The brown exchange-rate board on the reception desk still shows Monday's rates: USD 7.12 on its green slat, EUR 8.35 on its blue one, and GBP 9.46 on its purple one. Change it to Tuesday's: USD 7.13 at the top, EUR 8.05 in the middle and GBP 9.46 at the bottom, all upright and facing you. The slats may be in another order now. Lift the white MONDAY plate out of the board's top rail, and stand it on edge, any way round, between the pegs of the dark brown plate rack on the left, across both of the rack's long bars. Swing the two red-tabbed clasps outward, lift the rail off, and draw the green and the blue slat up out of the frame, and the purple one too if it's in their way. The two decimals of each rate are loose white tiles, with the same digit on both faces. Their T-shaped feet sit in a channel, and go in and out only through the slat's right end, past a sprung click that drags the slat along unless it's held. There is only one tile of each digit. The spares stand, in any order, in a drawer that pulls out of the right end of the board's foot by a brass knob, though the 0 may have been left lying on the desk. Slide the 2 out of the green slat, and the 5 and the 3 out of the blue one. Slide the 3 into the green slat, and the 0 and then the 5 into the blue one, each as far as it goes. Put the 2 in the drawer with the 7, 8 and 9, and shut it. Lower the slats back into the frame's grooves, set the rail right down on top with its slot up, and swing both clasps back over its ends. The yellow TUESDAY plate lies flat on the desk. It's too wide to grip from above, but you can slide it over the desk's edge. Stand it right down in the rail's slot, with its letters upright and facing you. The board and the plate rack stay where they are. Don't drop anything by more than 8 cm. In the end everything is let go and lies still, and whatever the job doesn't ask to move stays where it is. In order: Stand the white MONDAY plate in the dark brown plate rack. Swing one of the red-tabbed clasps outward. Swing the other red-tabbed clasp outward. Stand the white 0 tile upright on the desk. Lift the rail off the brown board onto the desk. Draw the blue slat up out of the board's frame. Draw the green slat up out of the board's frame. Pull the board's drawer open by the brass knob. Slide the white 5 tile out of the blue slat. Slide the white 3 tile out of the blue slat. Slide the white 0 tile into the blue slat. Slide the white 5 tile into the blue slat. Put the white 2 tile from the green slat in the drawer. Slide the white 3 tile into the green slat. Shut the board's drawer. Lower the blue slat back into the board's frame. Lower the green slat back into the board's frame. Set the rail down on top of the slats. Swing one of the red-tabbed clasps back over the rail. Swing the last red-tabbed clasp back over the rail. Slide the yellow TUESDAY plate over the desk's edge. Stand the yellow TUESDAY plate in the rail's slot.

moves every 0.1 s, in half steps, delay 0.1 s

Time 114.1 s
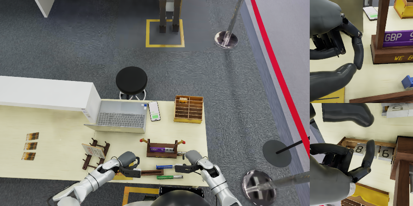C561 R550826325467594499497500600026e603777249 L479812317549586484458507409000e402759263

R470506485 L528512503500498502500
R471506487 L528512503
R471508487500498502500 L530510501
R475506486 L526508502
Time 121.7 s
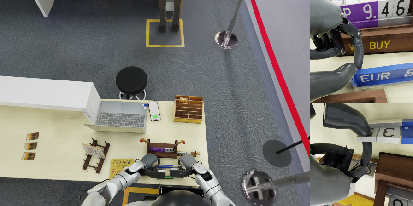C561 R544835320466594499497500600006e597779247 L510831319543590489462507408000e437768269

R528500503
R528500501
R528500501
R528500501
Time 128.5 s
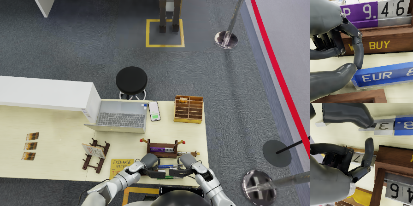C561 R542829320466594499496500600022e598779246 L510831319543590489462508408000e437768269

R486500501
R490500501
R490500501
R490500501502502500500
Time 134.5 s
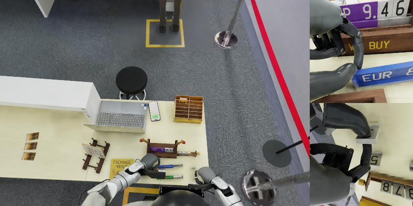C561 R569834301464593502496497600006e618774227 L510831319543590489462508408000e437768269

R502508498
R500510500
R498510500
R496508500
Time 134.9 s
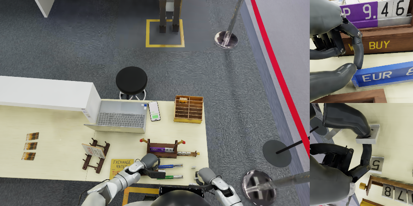C561 R570836301465594501496497600006e618774227 L510831319543590489462508408000e437768269

R496504502500498502509
R496502502
R498500500500500500514
R498500498500500500511
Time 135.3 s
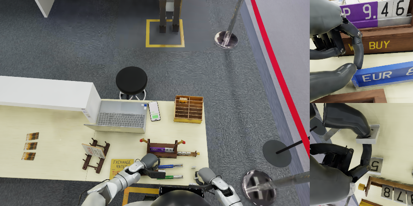C561 R570837301464593502496497600007e617774228 L510831319543590489462508408000e437768269

hold
hold
hold
hold
R498500500500500500513
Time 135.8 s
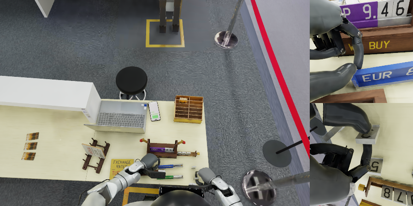C561 R570837301464593501496497600011e617774228 L510831319543590489462508408000e437768269

R498500500500500500513
R498500500500500500508
hold
hold
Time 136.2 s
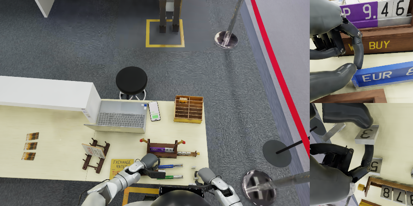C561 R569837301464593501496497600022e617774228 L510831319543590489462508408000e437768269

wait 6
R502488500
R502476500
R504472500
R504474500
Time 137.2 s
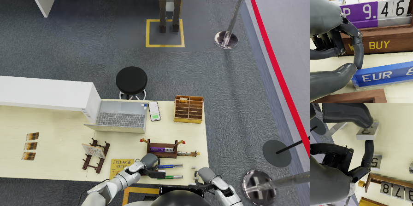C561 R569835301464593501495497600022e618774227 L510831319543590489462508408000e437768269

R510476499500492500500
R518478500500486498500 L500502500
R522476504500484498500
R514484501500490500500
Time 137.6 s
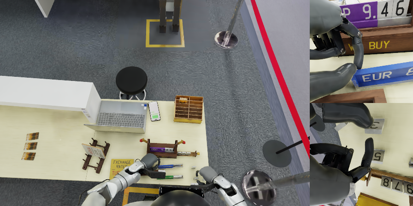C561 R570830300464593499490497599022e622772227 L510831319543590489462507408000e437768269

R516490501502488498500 L500500500
R520492498500482498500
R526490504500482498500
R524492502500484498500 L500502500
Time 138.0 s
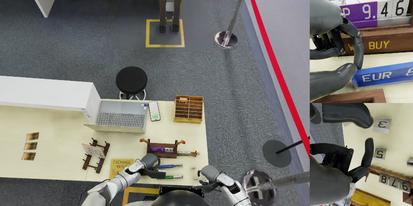C561 R573827300465593495479497598022e626769230 L510831319543590489462507408000e437768269

R520498502500486498500
R520504502500486498500 L500502500
R518504502500486498500 L500500500
R518504502500488498500 L500500500
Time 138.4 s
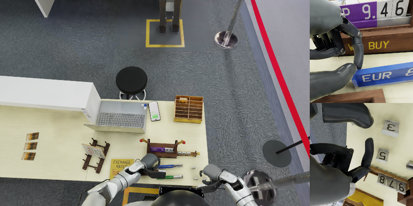C561 R577826300466594491468498595022e629767234 L510831319543590489462507408000e437768269

R516502503500490500500e518484522 L502502500
R514502501500490500500e520482524
R516504501500492496500
R512504501500494498500
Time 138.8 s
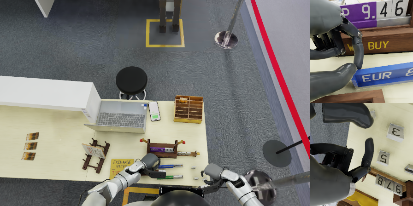C561 R580827300468594487460498591022e632764238 L510831319543590489462507408000e438768270

R510504501500494500500
R508504501500494500500
R508504501500494498500e514484523
R508504501500494498500e516482525
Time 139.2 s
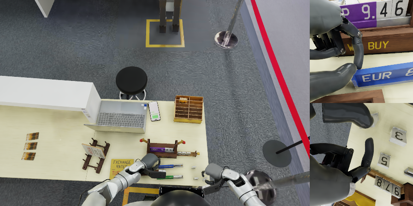C561 R581828300468594486456499590022e632764240 L510831319543590489462507408000e438768270

R516504505500492498500
R510504503500494500500
R508504501500494500500
R506504499500494500500
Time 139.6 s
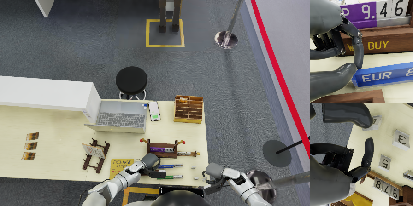C561 R583829300470594484451499587022e634761244 L510831319543590489462507408000e438768270

R508504503500494498500e510486521
R508504501e512482523
R510500503
R506500501
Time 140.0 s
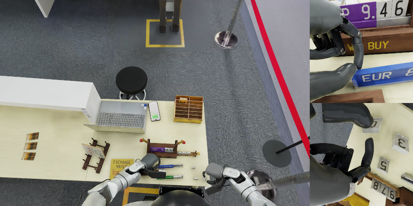C561 R583830300471594482448500585022e635760247 L510831319543590489462507408000e438768270

hold
hold
R502514502
R502528502502500502500
R498530500502498502496
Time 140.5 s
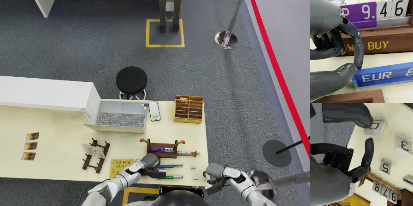C561 R584832300471594483448499585022e634760247 L510831319543590489462507408000e438768270

R498526500
R498514500500500500493e500496518
R498504500500500500493e506488518
R504502502500500498492
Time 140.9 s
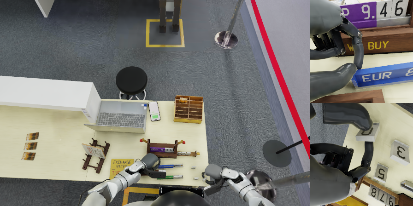C561 R583836300470594483448498585018e632762249 L510831319543590489462507408000e438768270

R502500502500500500495
R502498500500500500492
R500496500500500500494
R500478500e521478506
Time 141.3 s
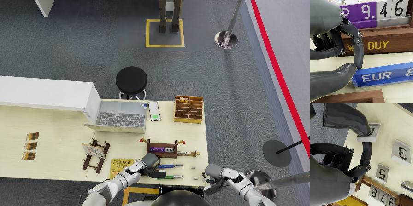C561 R584836300470594483447499585006e633760250 L510831319543590489462507408000e438768270

R500462500e531468505
R506444501
R504434500
R504458502
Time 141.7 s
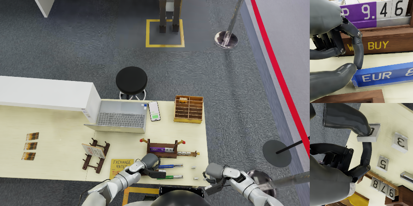C561 R583827299470594483447499585006e638755250 L510831319543590489462507408000e438768270

R504486504
hold
hold
R474486506500514500497
R447474511500528500497
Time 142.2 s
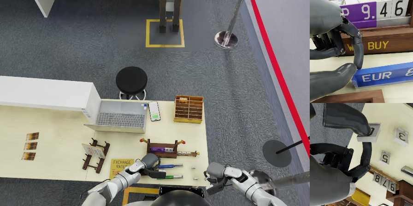C561 R583823300470594484449499586006e640753249 L510831319543590489462507408000e438768270

R456480502500520502497
R456482502500518502497
R443476509500528500497
R452480504500518502497
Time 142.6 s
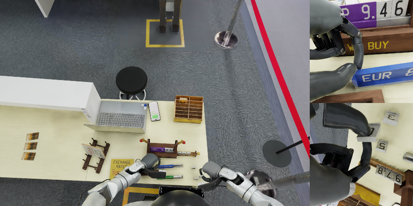C561 R573819302469594490467499594006e640754247 L510831319543590489462507408000e438768270

R457490508500516504497
R452494522500524502497
R447508531500522502497
R456522542500520502497
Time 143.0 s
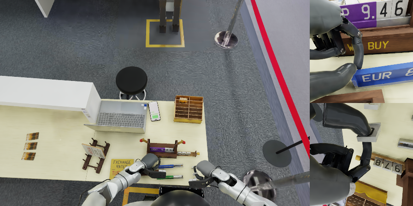C561 R564817306467594496482498598006e635759248 L510831319543590489462507408000e438768270

R470538547500514502497
R480542548502508502497
R488540543
R490524525500502500497
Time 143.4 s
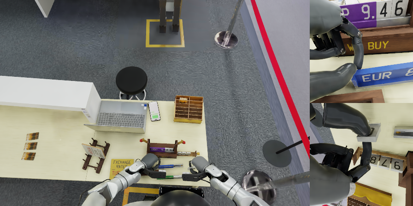C561 R559825315466594499491498600006e626765252 L510831319543590489462507408000e438768270

R490520517
R489526515500502500497
R489524513
R491518511
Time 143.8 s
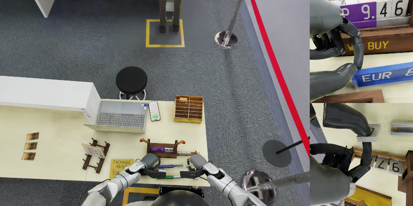C561 R557830319466594500492498600006e621768255 L510831319543590489462507408000e438768270

R491514509
R493512507500502500497
R494510505
R494510505
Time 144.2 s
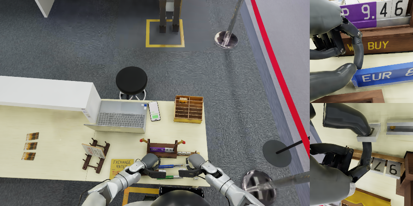C561 R556833321466594500493498600006e618769256 L510831319543590489462507408000e438768270

R494508505
R494508505
R496508504
R496504502
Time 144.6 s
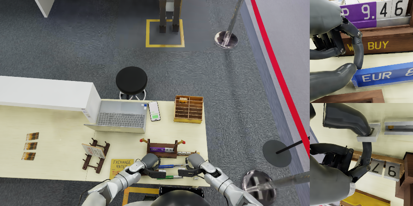C561 R555835322466594500494498600006e616770257 L510831319543590489462507408000e438768270

hold
hold
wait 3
R498500500500502502497
R494500499
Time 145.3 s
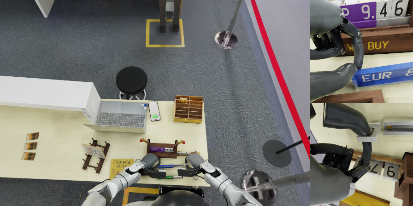C561 R555835322466594500493498600006e615770258 L510831319543590489462507408000e438768270

R492502497
R492502499
R492500499
R490500499
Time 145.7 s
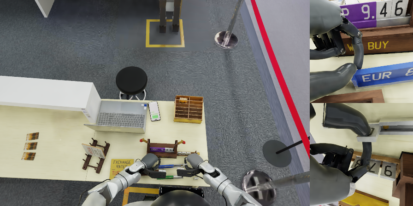C561 R554835322465594500494498600006e615770257 L510831319543590489462507408000e438768270

R490500499
R488500499
R490502497
R490502497
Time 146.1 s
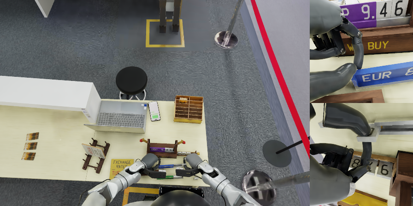C561 R552835322465594500494497600006e614771258 L510831319543590489462507408000e438768270

R492502499
R490502497
R490500497
R494500499
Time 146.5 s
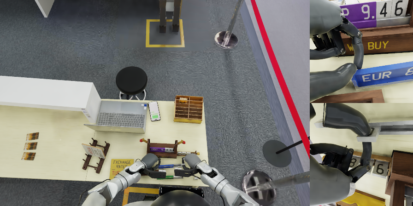C561 R550835322465594501494497600006e612771258 L510831319543590489462507408000e438768270

R492502499
R490502497
R490500497
R492500499
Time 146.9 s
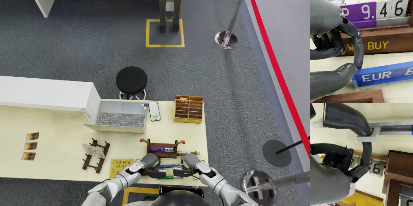C561 R548835322465594500494497600006e611771258 L510831319543590489462507408000e438768270

R490502497
R488502497
R490502497
R492502499
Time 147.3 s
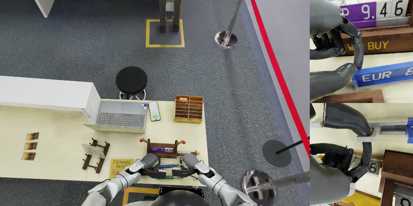C561 R546835322465594500494497600006e610772258 L510831319543590489462507408000e438768270

R492502499
R490500497
R490502497
R490500499
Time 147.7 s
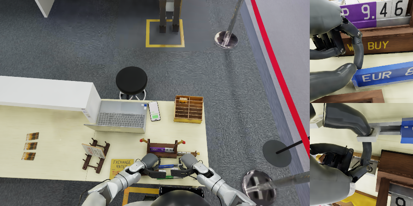C561 R544835322465594500494497600006e609772259 L510831319543590489462507408000e438768270

R496500498
hold
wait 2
R500502500500500498514
R500502500500500498509
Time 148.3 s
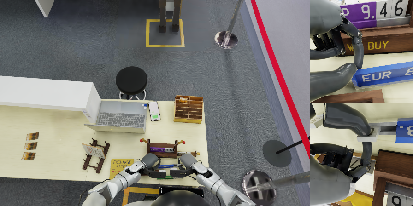C561 R543835321465594500494498600006e608772259 L510831319543590489462507408000e438768270

hold
hold
hold
hold
R500500500500500500513
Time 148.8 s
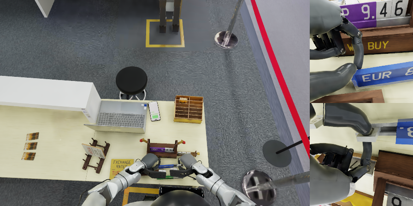C561 R543835321466594500494498600010e608772259 L511831319543590489462507408000e438768270

R500500500500500500513
R500500500500500500507
hold
hold
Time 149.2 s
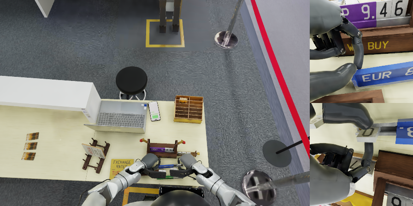C561 R543835321466594500494498600020e609772259 L511831319543590489462507408000e438768270

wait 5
R500480500
R500460500
R522462500
R544474498
R564492494
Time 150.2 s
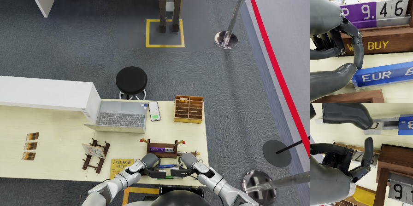C561 R544829321466594500494498600020e612771258 L511831319543590489462507408000e438768270

R566502492498502500500
R562506492
R538504495
R530504495
